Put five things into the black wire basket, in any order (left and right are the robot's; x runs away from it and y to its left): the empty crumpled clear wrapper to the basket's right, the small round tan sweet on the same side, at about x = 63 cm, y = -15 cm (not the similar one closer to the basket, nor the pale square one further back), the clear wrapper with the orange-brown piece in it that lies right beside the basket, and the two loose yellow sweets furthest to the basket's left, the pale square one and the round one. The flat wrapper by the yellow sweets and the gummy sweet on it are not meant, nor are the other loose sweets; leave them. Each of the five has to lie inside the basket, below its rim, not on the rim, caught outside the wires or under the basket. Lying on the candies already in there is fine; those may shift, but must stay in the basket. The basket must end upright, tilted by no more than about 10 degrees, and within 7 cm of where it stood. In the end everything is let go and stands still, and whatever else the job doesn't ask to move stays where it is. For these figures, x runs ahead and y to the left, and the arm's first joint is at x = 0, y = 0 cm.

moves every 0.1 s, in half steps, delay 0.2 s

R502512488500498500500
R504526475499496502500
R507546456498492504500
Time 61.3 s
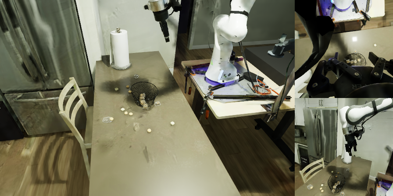C539 R526599507527596510509508401088e621506526

R511564440495488504500
R512558446495490504500
R513562444495490504500
R512564443495488506500
R513570437494486508500
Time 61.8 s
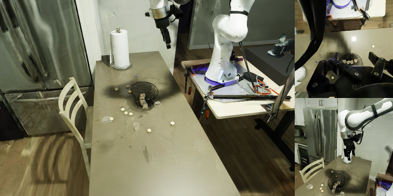C539 R527607500525596511515507401088e620506526

R512554450495490506500
R512556450495488506500
R511560447495486506500
R512570438492482507500
R511556452493486505500
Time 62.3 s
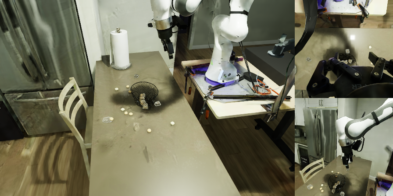C539 R529618490521597511523506403088e618506524

R512560450493484505500
R511562449492482507500
R511570440492480507500
R511556454493484505500
R511560452493482505500
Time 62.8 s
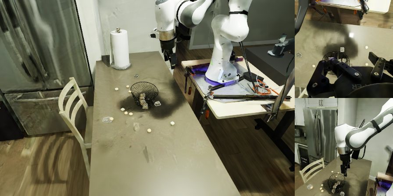C539 R530629481516598510532504405088e614507522

R510564451493480505500
R512574443492478507500
R511560456493484505500
R511564456493482505500
R508566454493482505500
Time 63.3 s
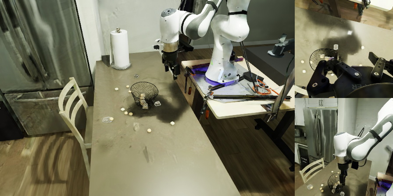C539 R532640471511599508543502410088e609507519

R509574448494478508500
R508560459495482506500
R507564461496482507500
R505568460496482507500
R505578455496480507500
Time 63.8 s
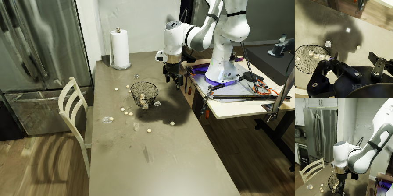C539 R534652463508600504551500414088e600509514

R508564463497484505500
R507568461495486504500
R504572457495488506500
R502580452495486506500
R502566461497490505500
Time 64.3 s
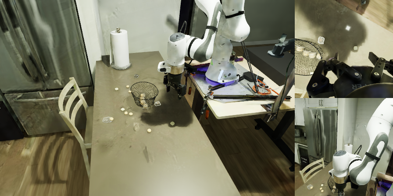C539 R536664456504600502561500421088e591513508

R499572463498492504500
R494576463498494504500
R492584462498496504500
R493570469
R493568474
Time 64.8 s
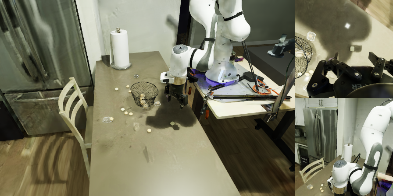C539 R538677450502600500566499425088e581520502

R490560479
R489554483
R489548486
R490540488
R489534490
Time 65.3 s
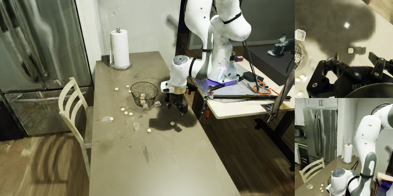C539 R538688446502600500567499426088e574527494

R490528493
R490524493
R491524495
R491522495
R491522495
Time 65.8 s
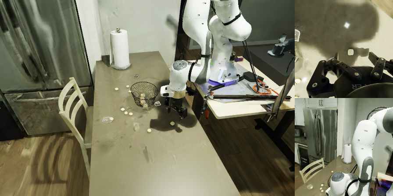C539 R538694445502600500567499426088e571531491

R491516495
R491510495
R492506498
R492502498
R494502499
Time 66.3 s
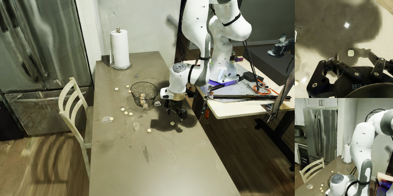C539 R538697445502600500567499426088e570534489

R496500500
R496500500
R496500500
R496500500
hold
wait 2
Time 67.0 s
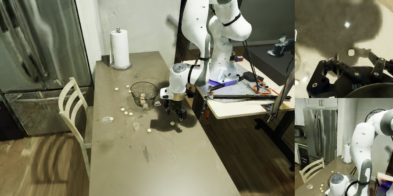C539 R538697444501600500567499425088e570534489

R496506498499498502460
R495512497500498500460
R496512498500498500460
R495516497500498500467
R493518496500498500477
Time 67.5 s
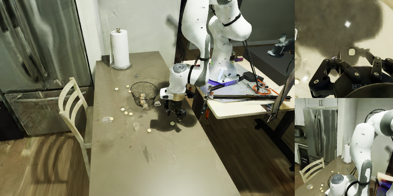C539 R537697444500600500567500426071e570534488

R493516496500498500486
R496516495
R497518496
R498520499
R500522500
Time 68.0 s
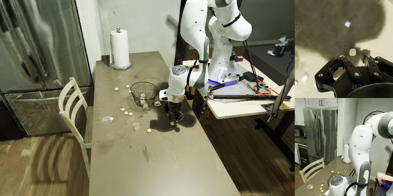C539 R536700444500600500567500426043e569537487

R500522500
R498522499
R499522497
R499522497
R499522497
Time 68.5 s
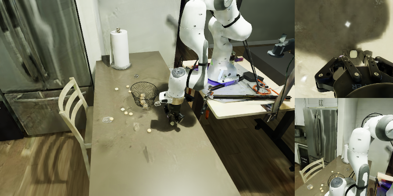C539 R536703444500600500568500426043e567539485

R498522499
R498522499
R500500500
hold
hold
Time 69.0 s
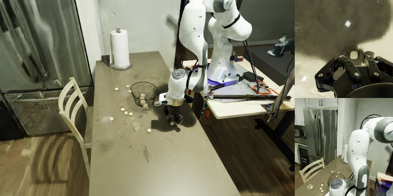C539 R536705444500600500568500426043e567541484

hold
R500498500500500500460
R500494500500500500460
R502494501500500500460
R506496501501500498469
R506498501501500498479
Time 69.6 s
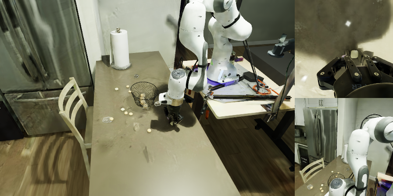C539 R535705444499600500568500426026e567541484

R508498502501500498480
R508498502501500498480
R508498502501500498480
R508498502
R506498501
R508498502
R508498502
R508498502
R506498501
R506498501
R506498501
R506498501
R505498503
R505498503
R504498505
R504498505
R503498504
R503498504
R503498504
R503498504
R503498504
R503498504
R503498504
R503498504
R502482505
R501464507
R490436515
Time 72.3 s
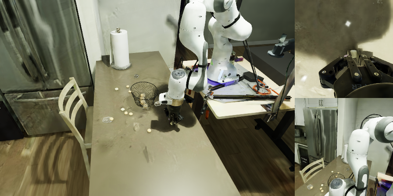C539 R536705443500600500568500426020e567540484

R481410524
R465386545499502502490
R456372563499504502490
R446372582497508501490
R441376593496510503490
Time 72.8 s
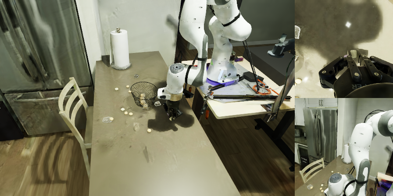C539 R533695446501600501566500425020e569534491

R444396590496510503490
R450414584499508502490
R457430575499508502490
R455442569497508501490
R451452569496508503490
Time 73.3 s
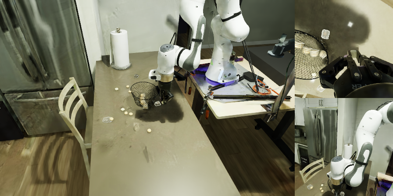C539 R522677463501600501560501420020e575521506

R448458570496508503490
R444470573496508503490
R442480573496508503490
R439490574498508504490
R436510571499508502490
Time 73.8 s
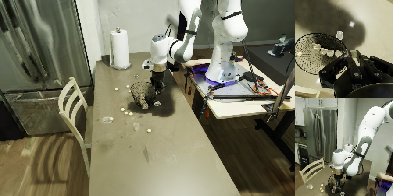C539 R513671476501600501554500416020e578518513

R435528565499508502490
R436546559497506501490
R439570547496504503490
R442588538496504503490
R445594528497502505490
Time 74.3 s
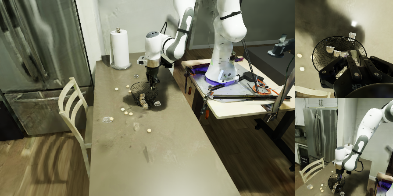C539 R506673490502600502548500412020e574520517

R451576515497500505490
R455568508498498508490
R457560505498496508490
R460554504498494508490
R464550504500494509490
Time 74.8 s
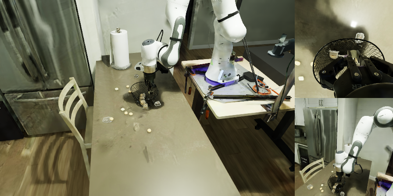C539 R503686495504600501544499410020e564528517

R464544504500494509490
R466538505500496509490
R467534503500496509490
R468530501500496509490
R470530502500494509490
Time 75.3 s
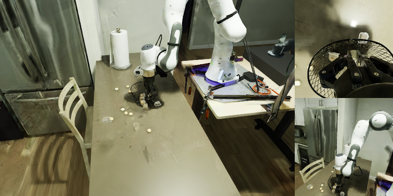C539 R502693496504600500544498410019e559533517

R470530502500494509490
R470526502500494509490
R470520502500496509490
R470516502500496509490
R471512503500496509490
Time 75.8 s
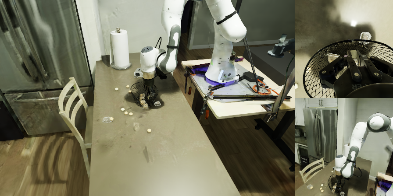C539 R501697496504600500545498410019e556535516

R471510503500496509490
R472508501500496509490
R472508501500496509490
R474508502500496509490
R474508502500496509490
R474508502500496509490
R474510502500496509490
R474510502500496509490
R478510502501496507490
R480508503502496505490
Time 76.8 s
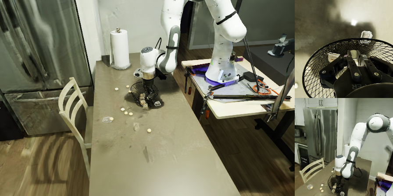C539 R500697496503600499544498410019e556536516

R481506502502496505490
R481506502502496505490
R483506502502496505490
R485506503500496504490
R485506503
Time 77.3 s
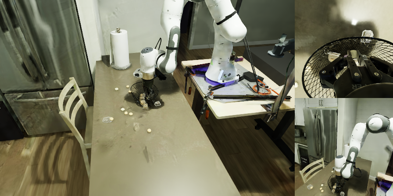C539 R500698496502600500545499411020e555537516

R485506503
R485506503
R485506503
R485506503
R490504502
R493502501
hold
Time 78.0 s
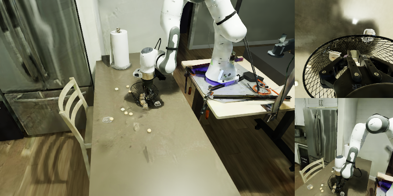C539 R498698496501600500546499411020e555537516

hold
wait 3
R500488500502500501540
R500474500502500501540
R500446496502500501540
R504416493500500500540
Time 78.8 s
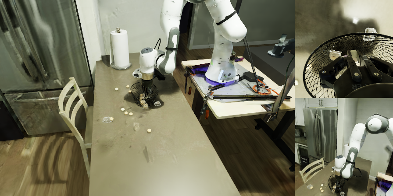C539 R498698496500600500546500411024e555537516

R509380478501500498540
R520354465502500496540
R530346434500502496533
R536350413500504496523
R542388402501506494514
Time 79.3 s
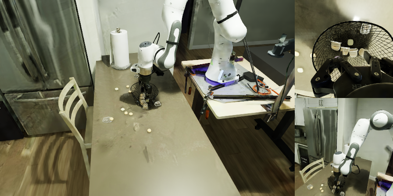C539 R493685492498600500548501412069e561531516

R544424399501506494505
R542454402501506494500
R532474429501508494500
R524488431501508494500
R520498427501508494500
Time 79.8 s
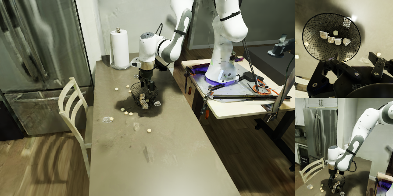C539 R496669474497600500549501413088e572522512

R517506414501506494500
R515510427501506494500
R513522423501506494500
R510532424501506494500
R509540417503506495500
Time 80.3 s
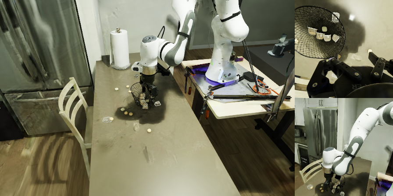C539 R498669461497600499549501413088e571524507

R508534432503506495500
R508542432503506495500
R505550433503504495500
R504558428505504496500
R504548441505504496500
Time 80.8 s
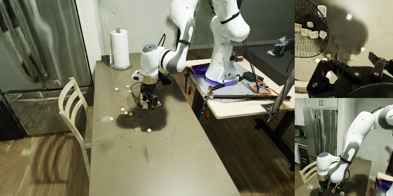C539 R500675448498600499548500412088e567530501

R502556445504506497500
R500564448504506497500
R498572447504506497500
R498560456503506499500
R497562462
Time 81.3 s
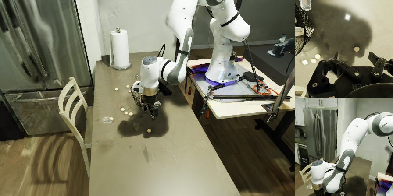C539 R501685437500600499548500412088e563538494

R495556470
R495552475
R496546478
R497538480
R497532485
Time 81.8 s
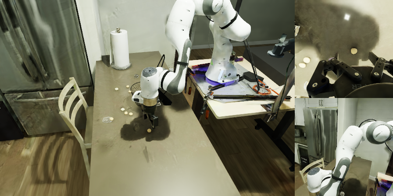C539 R501696432500600500548500412088e559547488

R497526487
R497522492
R499520493
R499520493
R499520493
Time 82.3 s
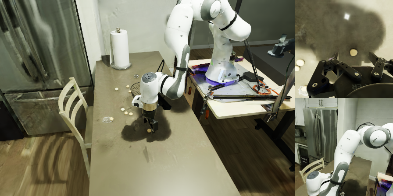C539 R501701430500600500548500412088e557551486

R499514493
R501510494
R501504494
R500502496
R500500496
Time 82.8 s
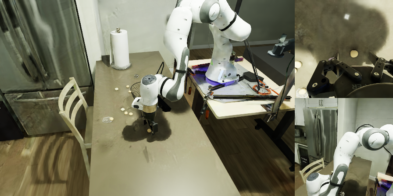C539 R501704430500600500548500412088e556554485

hold
R502500496
R504500497
R504500497
hold
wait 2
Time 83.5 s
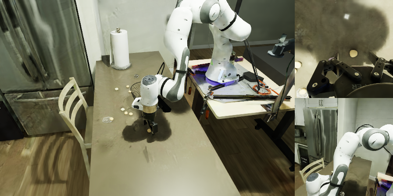C539 R501704429500600500547500412088e557554485

hold
R500502500501500498460
R500504500501500498460
R500504500501500498460
R502502501501500498460
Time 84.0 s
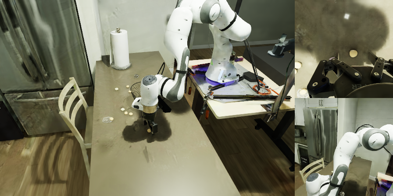C539 R500704429500600500546500411081e557554485

R502502501501500498460
R502500501501500498460
R502500501500500500460
R502500501500500500463
R502500501500500500472
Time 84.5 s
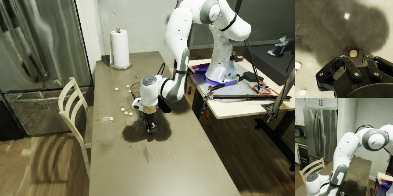C539 R500705429500600500546500411032e557554485

R502500501501500498478
R502500501501500498478
R501482503501500498478
R502462505
R501430521
R502400539
R505372573502506496490
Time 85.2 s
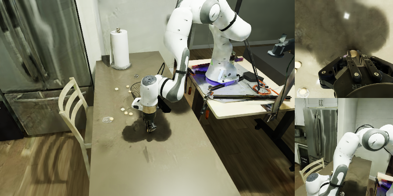C539 R500704428499600500546500411022e557553486

R513356601503510495490
R522386588501508494490
R531392602499512493490
R538398610500514491490
R538410614500514491490
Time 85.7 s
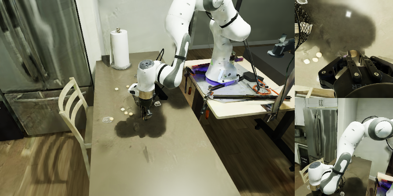C539 R494686438496600501541502409022e561541493

R533418614500514491490
R532428609497514492490
R534444583497510492490
R534456583497508492490
R532464586499510493490
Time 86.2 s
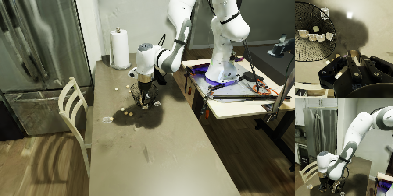C539 R494674457497600501530502405022e567529503

R527468595498510495490
R526472581498508495490
R521488581497508496490
R521504581497508496490
R518516586496510498490
